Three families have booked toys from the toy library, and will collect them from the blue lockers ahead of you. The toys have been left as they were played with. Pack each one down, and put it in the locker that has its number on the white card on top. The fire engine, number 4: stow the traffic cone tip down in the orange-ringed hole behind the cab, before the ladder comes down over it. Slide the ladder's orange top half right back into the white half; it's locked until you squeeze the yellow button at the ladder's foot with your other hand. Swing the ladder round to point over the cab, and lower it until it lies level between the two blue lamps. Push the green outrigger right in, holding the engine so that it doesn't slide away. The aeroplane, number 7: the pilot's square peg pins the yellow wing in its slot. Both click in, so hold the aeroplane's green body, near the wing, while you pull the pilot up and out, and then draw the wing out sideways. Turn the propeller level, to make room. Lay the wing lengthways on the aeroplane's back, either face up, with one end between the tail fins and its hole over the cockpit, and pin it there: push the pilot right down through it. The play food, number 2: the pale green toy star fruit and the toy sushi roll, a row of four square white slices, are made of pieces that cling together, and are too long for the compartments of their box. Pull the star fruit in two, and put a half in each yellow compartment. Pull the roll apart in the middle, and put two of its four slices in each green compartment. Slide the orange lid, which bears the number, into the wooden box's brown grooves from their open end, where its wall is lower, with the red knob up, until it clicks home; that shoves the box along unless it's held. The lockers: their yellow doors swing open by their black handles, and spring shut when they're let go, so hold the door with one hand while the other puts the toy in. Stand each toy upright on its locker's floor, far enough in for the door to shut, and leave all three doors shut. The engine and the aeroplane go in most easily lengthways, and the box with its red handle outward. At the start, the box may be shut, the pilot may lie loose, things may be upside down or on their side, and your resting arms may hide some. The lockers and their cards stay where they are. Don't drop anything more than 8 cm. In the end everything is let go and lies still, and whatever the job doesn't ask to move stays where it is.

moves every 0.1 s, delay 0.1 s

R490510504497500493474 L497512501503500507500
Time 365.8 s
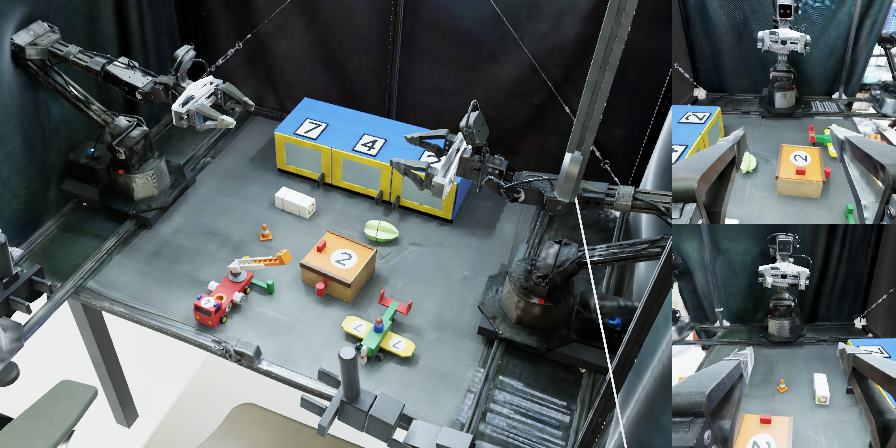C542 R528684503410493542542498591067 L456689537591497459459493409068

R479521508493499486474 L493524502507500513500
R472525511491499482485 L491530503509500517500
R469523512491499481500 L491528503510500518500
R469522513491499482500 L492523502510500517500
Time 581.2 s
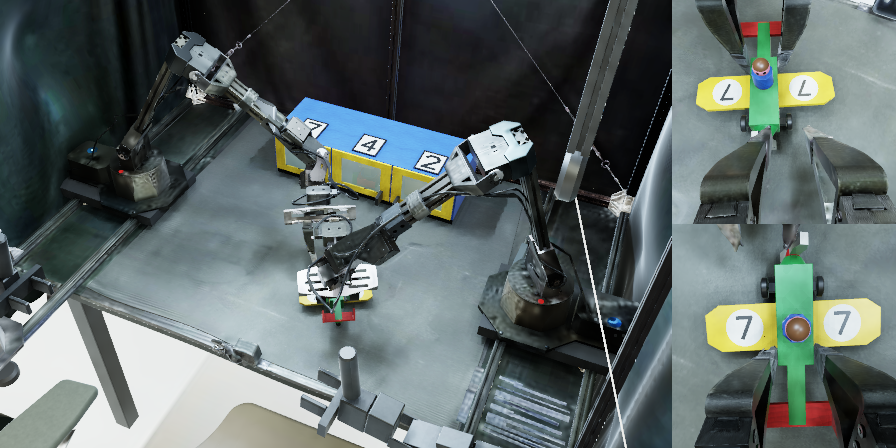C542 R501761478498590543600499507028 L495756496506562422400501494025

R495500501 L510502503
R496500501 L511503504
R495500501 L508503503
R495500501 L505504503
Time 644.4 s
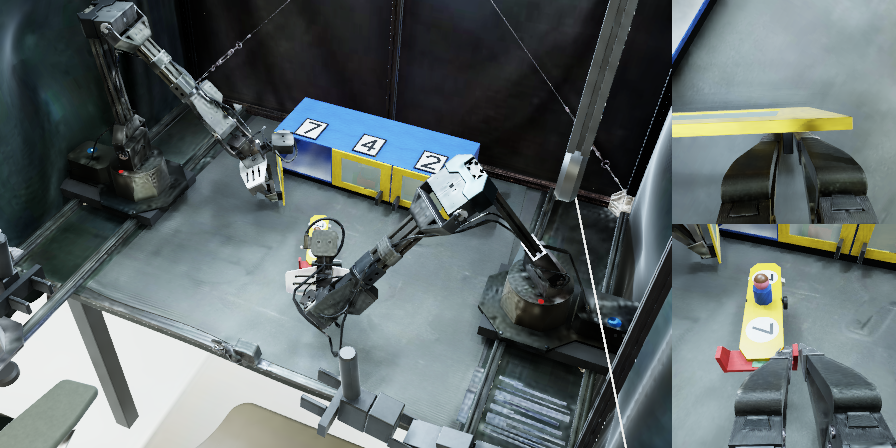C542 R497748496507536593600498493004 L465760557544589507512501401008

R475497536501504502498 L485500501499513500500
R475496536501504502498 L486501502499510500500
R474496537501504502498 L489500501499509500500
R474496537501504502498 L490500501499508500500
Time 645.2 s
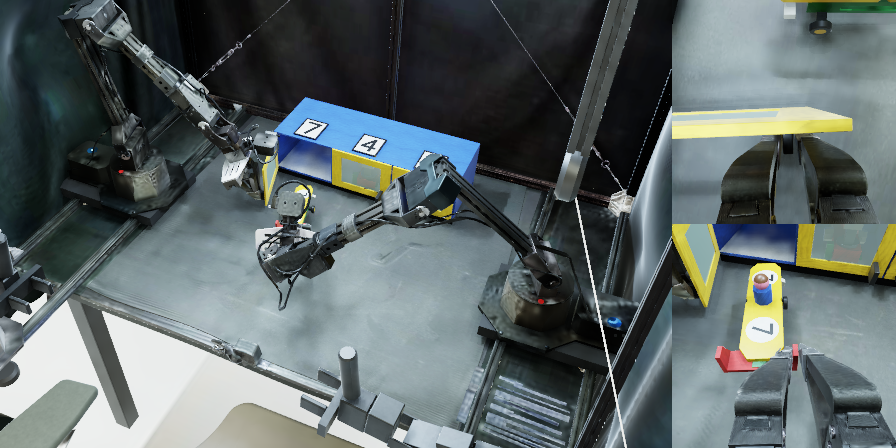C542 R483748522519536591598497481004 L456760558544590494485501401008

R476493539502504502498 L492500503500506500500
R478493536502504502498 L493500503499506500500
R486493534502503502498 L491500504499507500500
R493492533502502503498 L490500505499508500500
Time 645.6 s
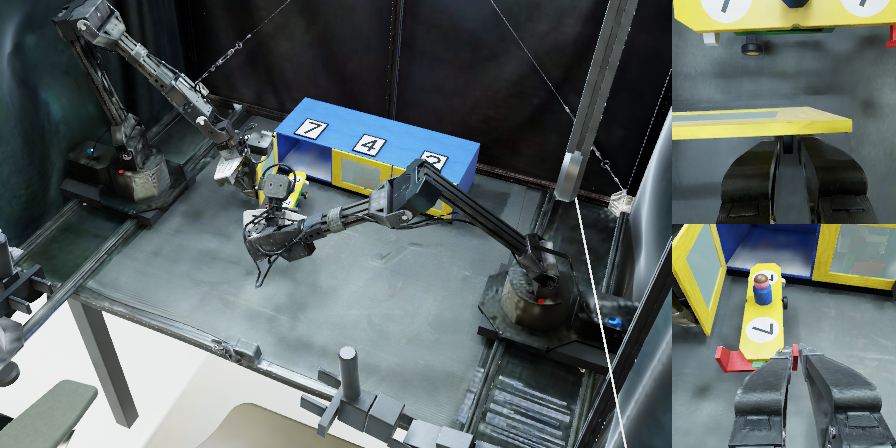C542 R478748535524536590597497476004 L453760559543590490475501403008

R496492523502500503498 L493501503499505500500
R495492511502499502498 L493500504499506499500
R493493502502499502498 L490501506499509500500
R493494500502499501498 L487500509499512500500
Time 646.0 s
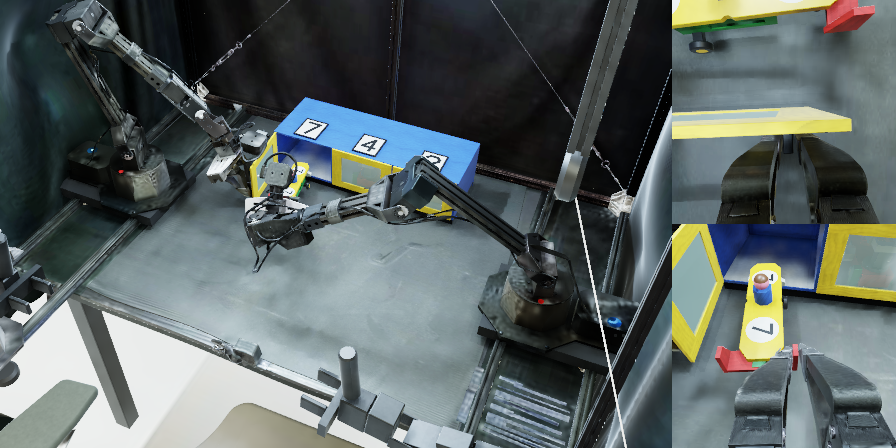C542 R479748542526536589596497473004 L450760560542590486465502406008

R493493499502499502498 L487501509499512500500
R493493499502498502498 L490501508499508500500
R494494499502499502498 L492501506499506501500
R495496498 L493501506499506501500
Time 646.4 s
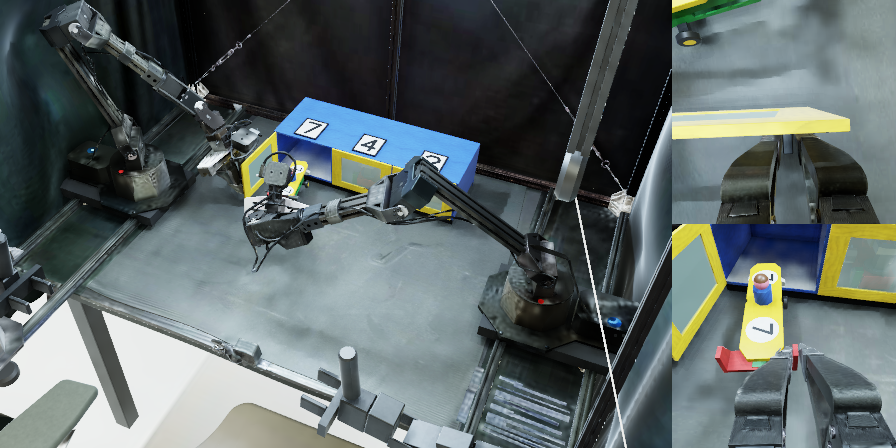C542 R478747543525536590596498474004 L445760563539590480451502413008

R497497499 L493501506499506501500
L494501506499506500500
L494501505498505501500
L494501504498505501500
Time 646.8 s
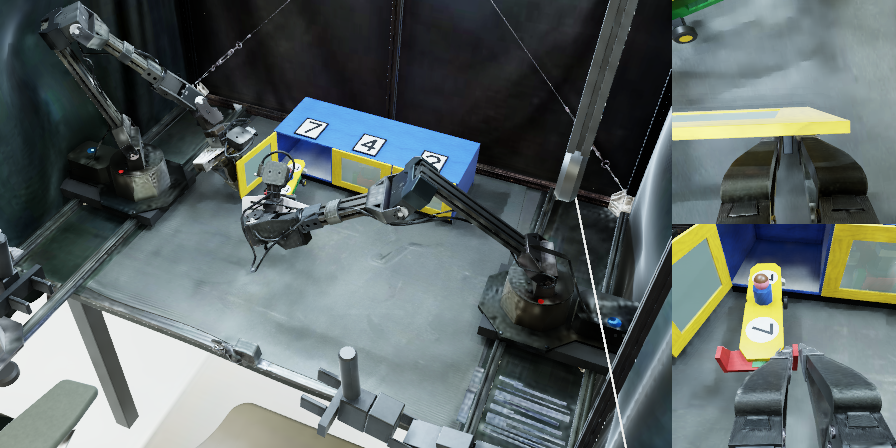C542 R477746542524535590597499474004 L443760566537590476443502418008

L496501502498502501500
hold
hold
hold
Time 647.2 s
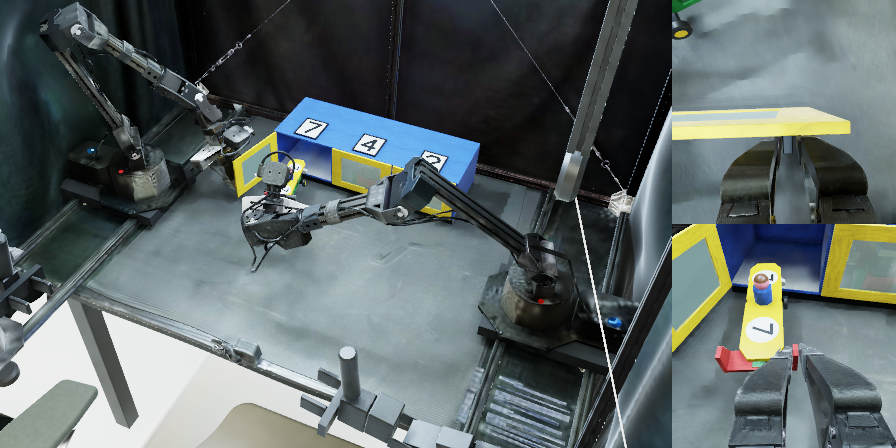C542 R477746542524535590597499474004 L442760567536590475439502420008

R503500511500501500498
R505500521500503501498
R510502533500504500498
R514502542500506500498
R516501546499506500498
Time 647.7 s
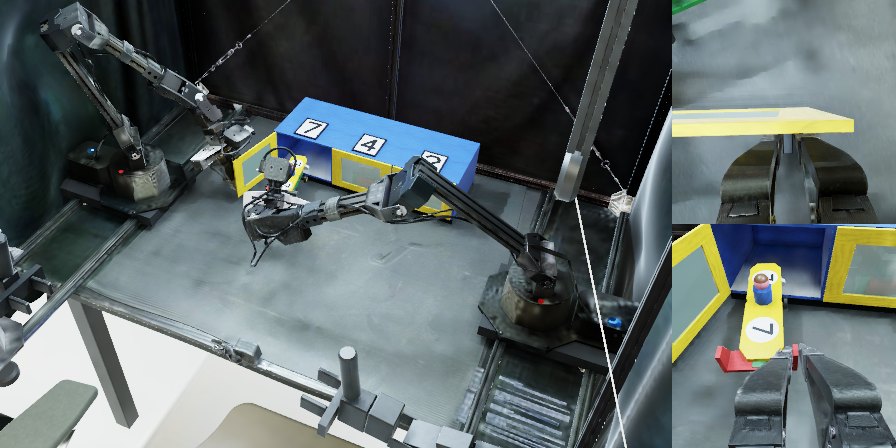C542 R478746548526535590596500472004 L442760566536590474440501420008

R515501545499505500498
R510501530
R510501530500503499498
R511500533500503499498
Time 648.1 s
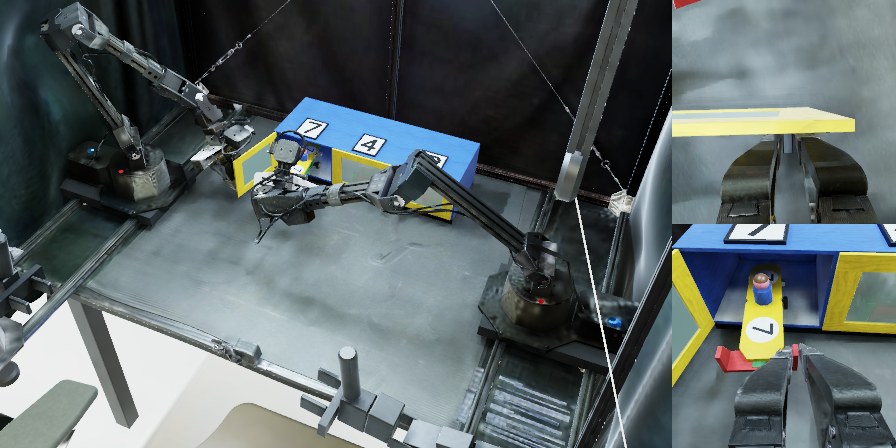C542 R483746561532535588594501466004 L442760566536590474441500420008

R508501526
R511501529499503500498
R510500529
R510500529499503500498
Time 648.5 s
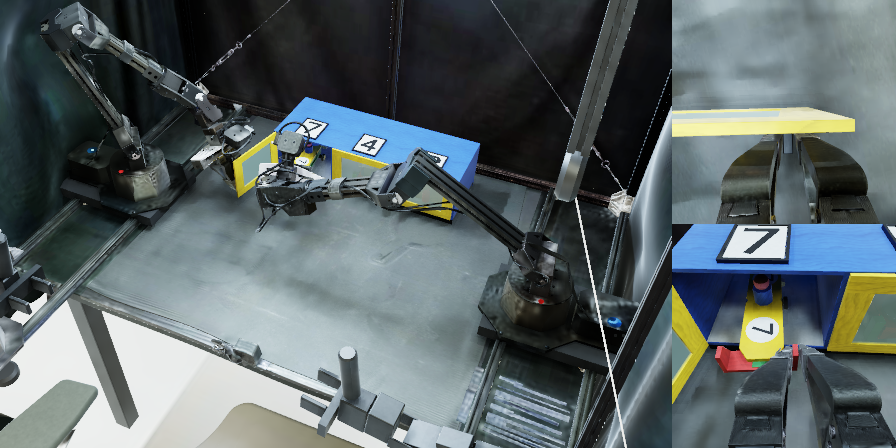C542 R486746571534535587593500463004 L442760566536590474441500420008

R510501526
R508502522
R507501518500502500498
R505500515
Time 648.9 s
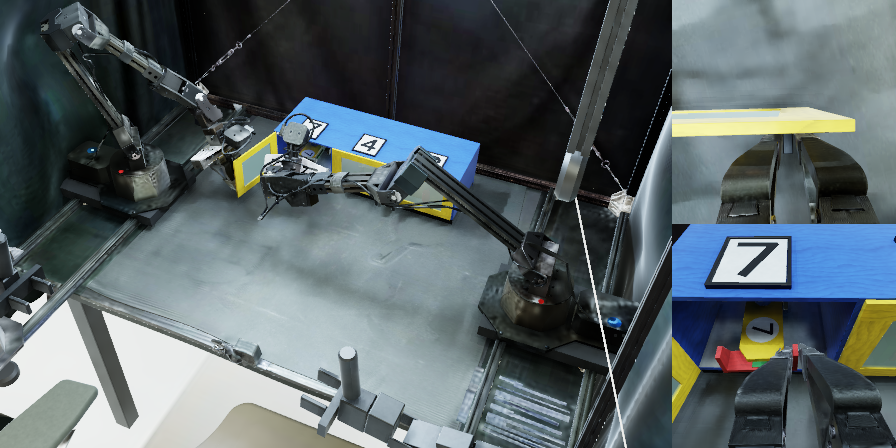C542 R489747578537535586592500461004 L442760566536590474441500420008

R504500512
R504502511
R505502512
R505504511499501499498
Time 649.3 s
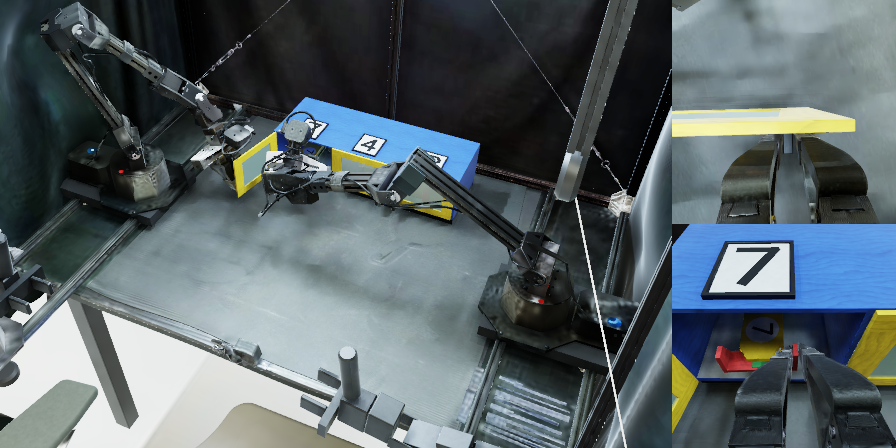C542 R489748580537535586592501460004 L442760566536590474441500420008

R504503510
R504501508
R503501505
R503501503
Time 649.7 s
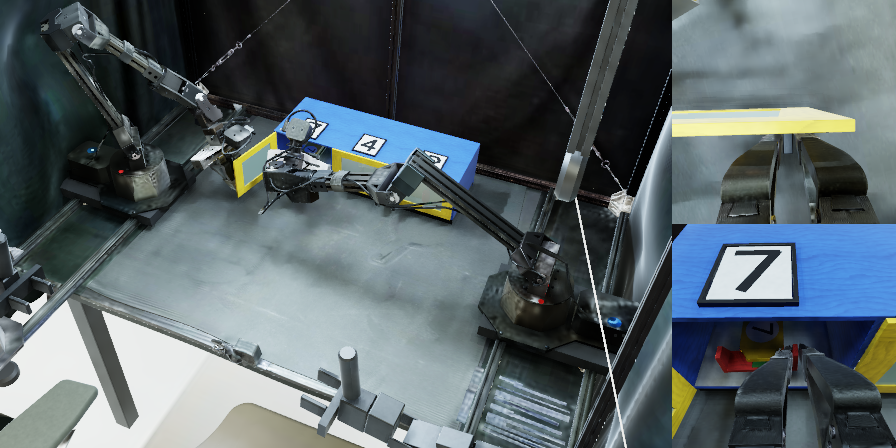C542 R490748582538535586591501459004 L442760566536590474441500420008

R503500504
R503501503
R502501502
R503502501
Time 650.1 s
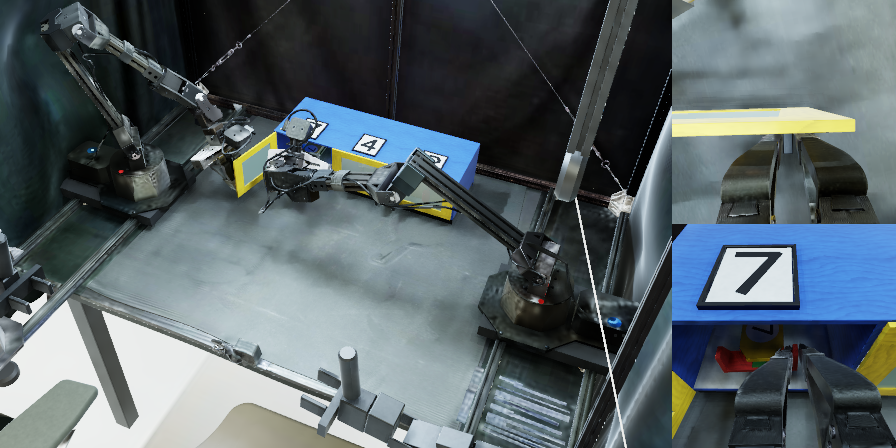C542 R490748583538535586591500459004 L442760566536590474441500420008

R502501501
hold
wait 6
R500500500500500500516
R500501500500500500516
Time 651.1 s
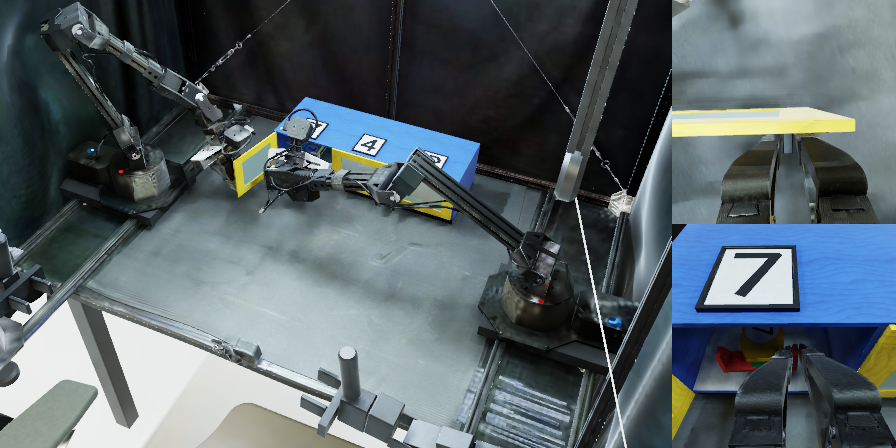C542 R490748583538536585591500459005 L442760566536590474441500420008

R500500499501500500512
R498499499
R498499499
R498499498
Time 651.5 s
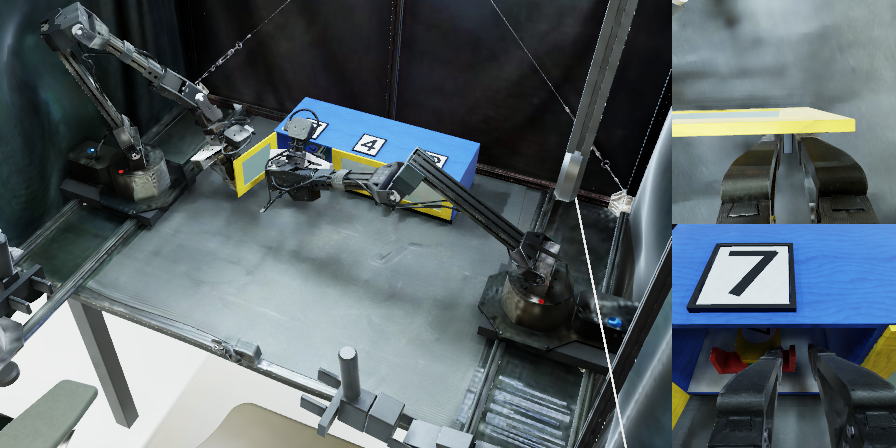C542 R491749584539536585591500459018 L442760566536590474441500420008

R497499498
R496497494
R495497489
R492495484
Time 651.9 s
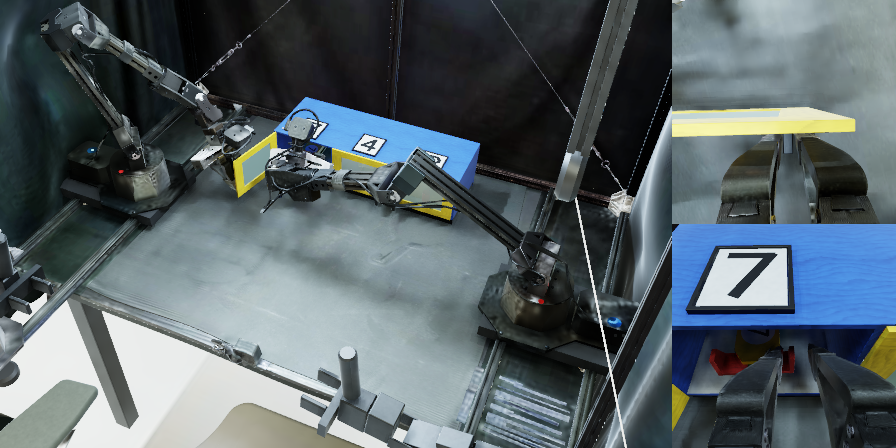C542 R491748583539535585591500458018 L442760566536590474441500420008

R489495480
R486495474
R484494469
R489495466498500502500
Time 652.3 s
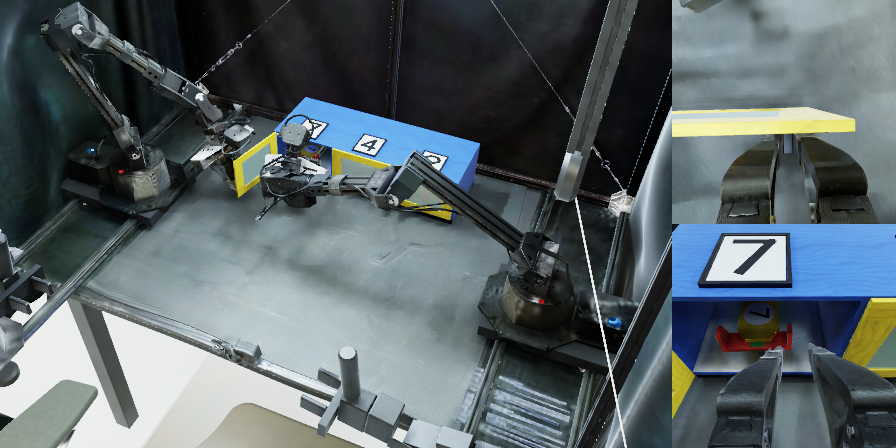C542 R488748577539535585591499458018 L442760566536590474441500420008

R494495465497499503500
R509495466495499504500
R519494469493500504500
R520495474492500504500
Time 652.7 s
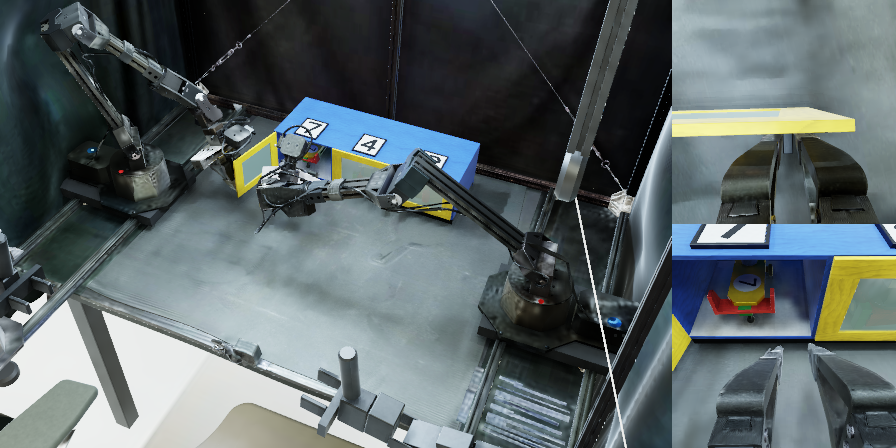C542 R490749564538541583591499459018 L442760566536590474441500420008

R519496478493500504500
R516498481494500503500
R513498482495499503500
R509498484496499502500
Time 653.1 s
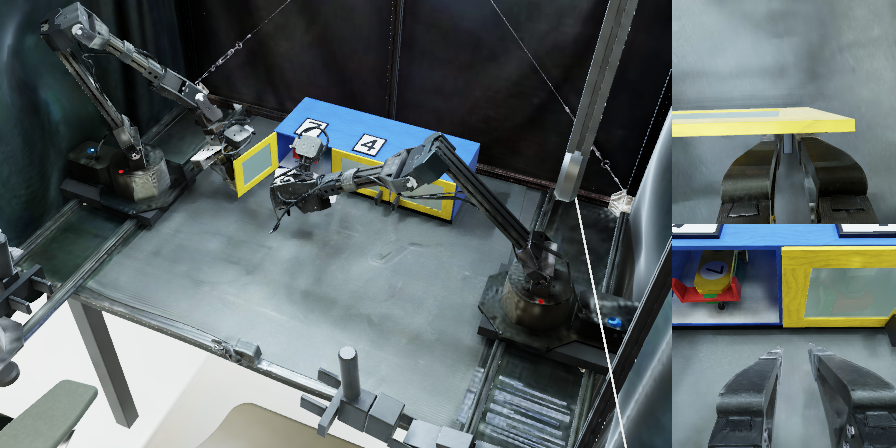C542 R496748559537547580591499458018 L442760566536590474441500420008

R507499487497499502500
R506499490497499502500
R505499490497499502500
R504498491
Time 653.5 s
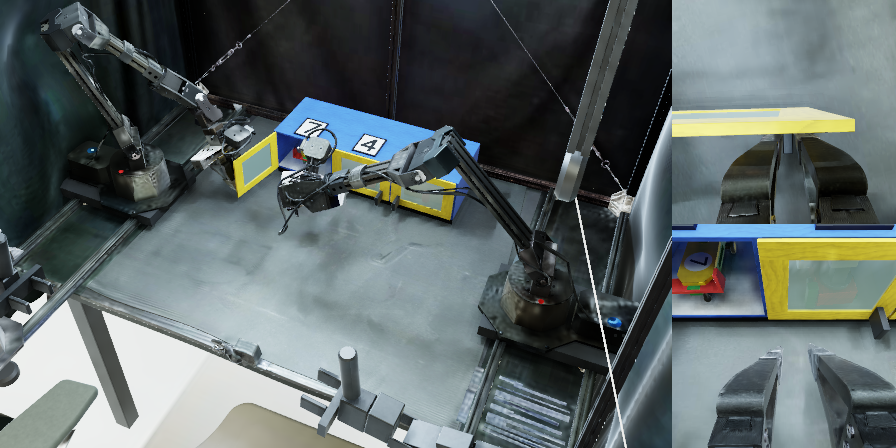C542 R499748555536551578591499459018 L442760566536590474441500420008

R504498491498500501500
R504499491
R502499492
R500499495
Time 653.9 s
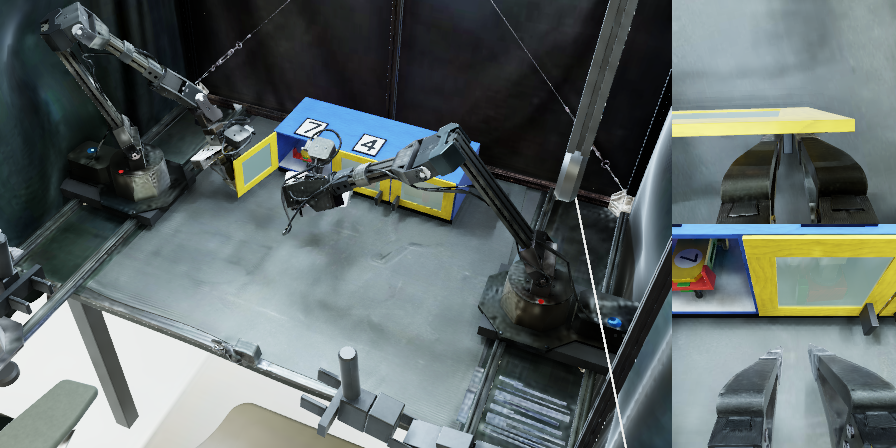C542 R501748553536552577591499459018 L442760566536590474441500420008

R499499496
R498499496
R498499496
R498499496
R499499498
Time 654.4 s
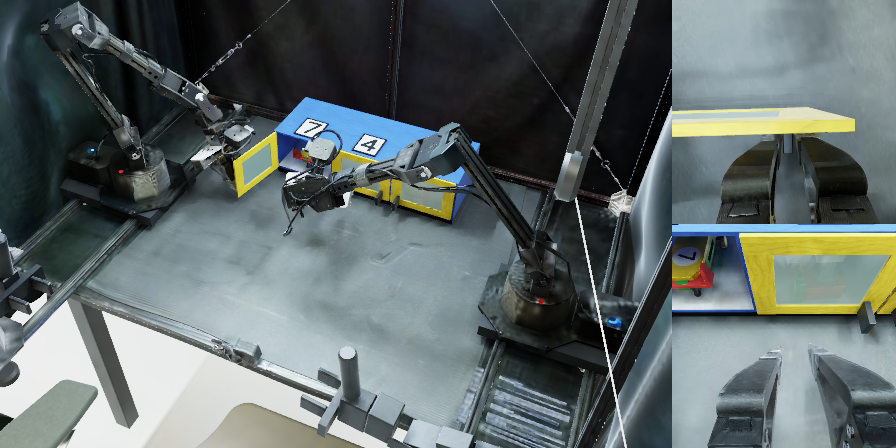C542 R501748552535553577591499459018 L442760566536590474441500420008

hold
hold
hold
hold
L500500500500500500518
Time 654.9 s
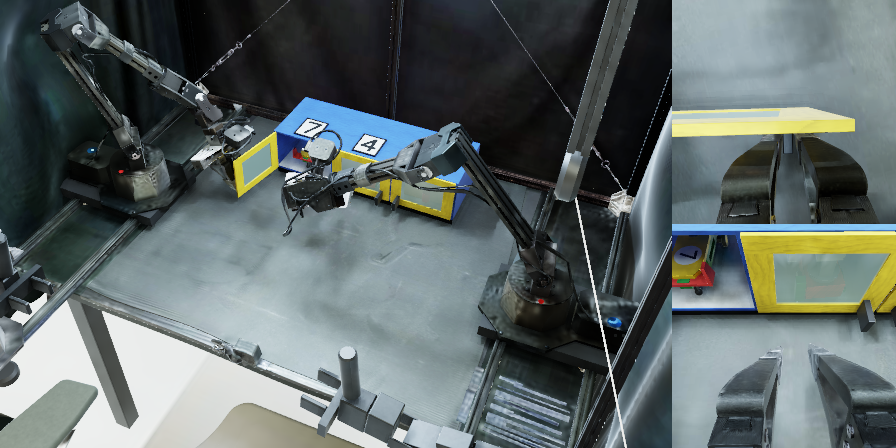C542 R501748552535553577591500459018 L442760566536590474441500420008

L500500500500500500518
L500500500500500500511
hold
hold
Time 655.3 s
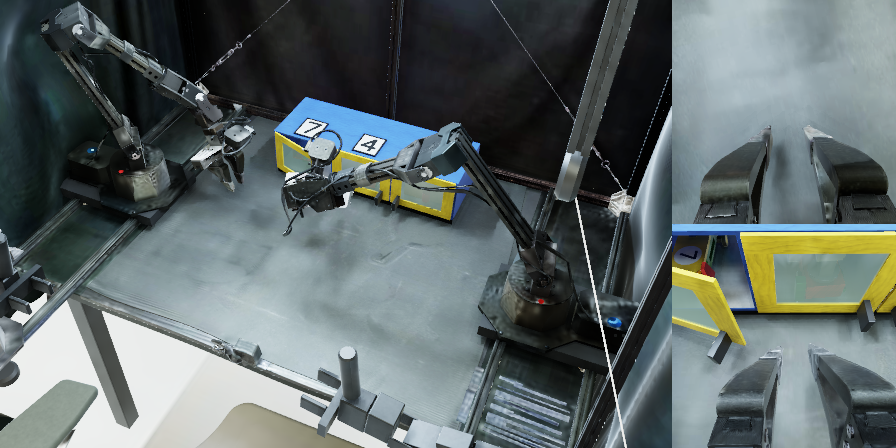C542 R501748552535553577591500459018 L442760567536590474440501420025

hold
hold
hold
hold
R498488496499500500540 L499487496500500500540
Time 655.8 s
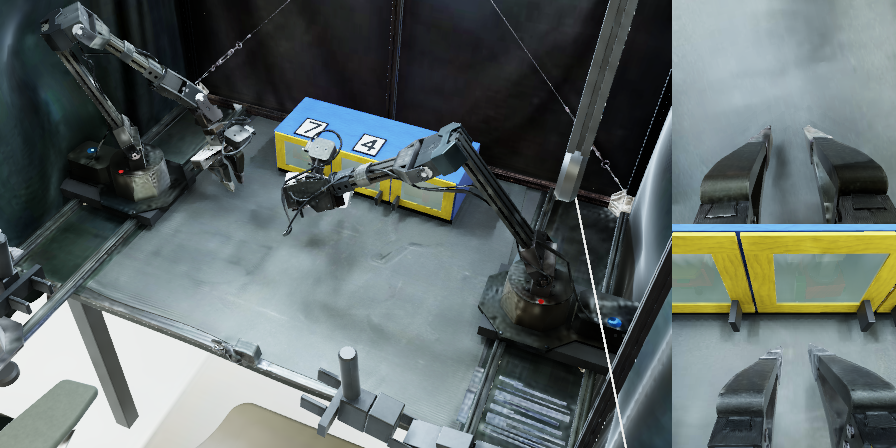C542 R501748552535553577591500459018 L442760567536590474441501420025

R497476493499500500540 L497474493500500500540
R495465491500500501535 L497465490501502499528
R493462491500500501516 L497464490501503499509
R493473494500500501506 L498477494
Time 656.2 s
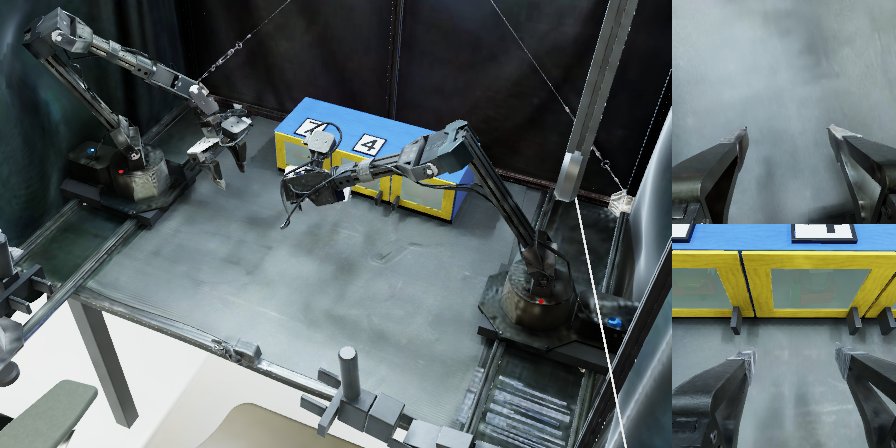C542 R501741550536553577591498459064 L441752564536590474442499419065

R495486498 L500488497
R496495501 L502495500
R497495501 L502497500
R497496501 L503498500
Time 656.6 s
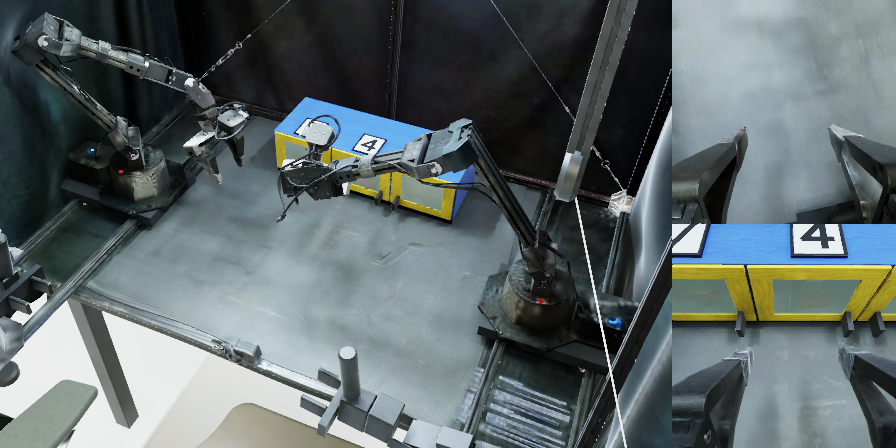C542 R500737548536553577591499459067 L440748563536590474441500419066

R497496501 L502499500
R497497502 L502499500
R499498501 L502499500
hold
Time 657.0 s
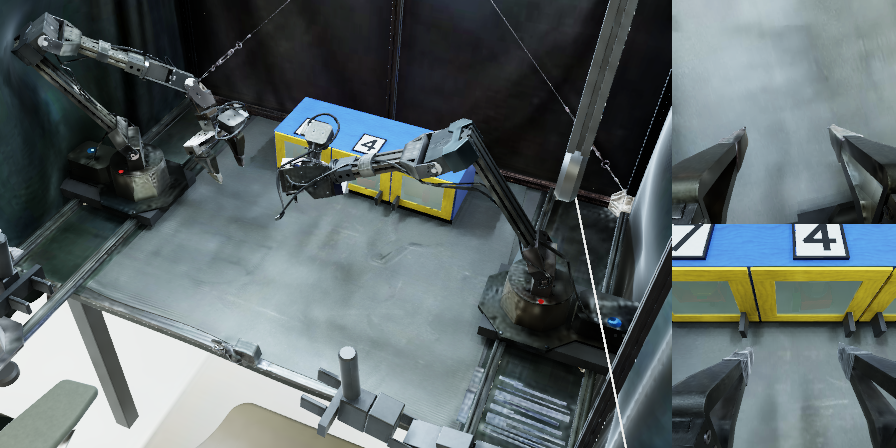C542 R499736549535554577591499459067 L440748563536590474440500420066

hold
hold
hold
hold
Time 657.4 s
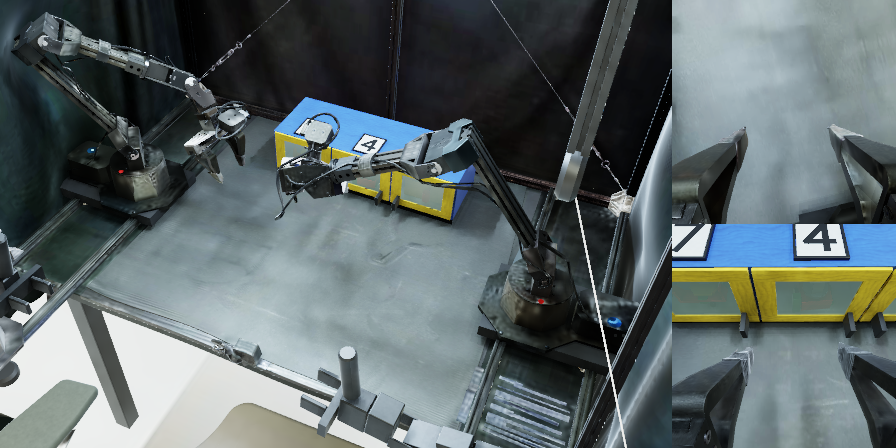C542 R499736549535554577591499459067 L441748563536590474440501420066

hold
hold
hold
hold
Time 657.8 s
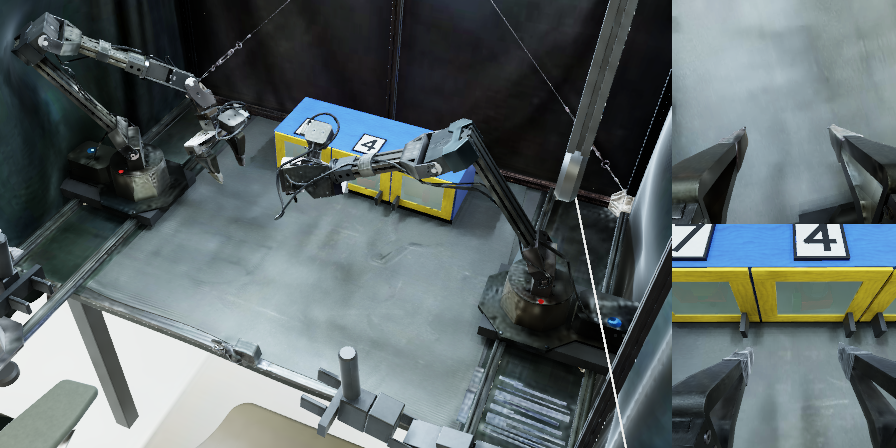C542 R499736549535554577591499459067 L441748563536590474440501420066

hold
hold
hold
hold
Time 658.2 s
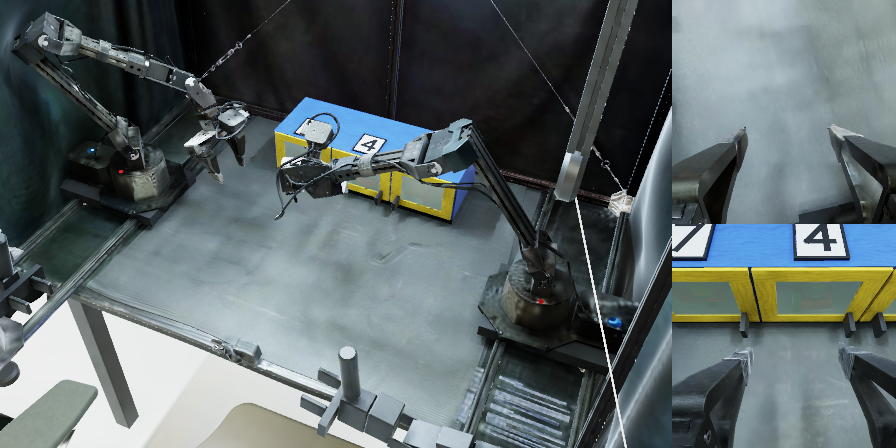C542 R499736549535554577591499459067 L441748563536590474440501420066

done
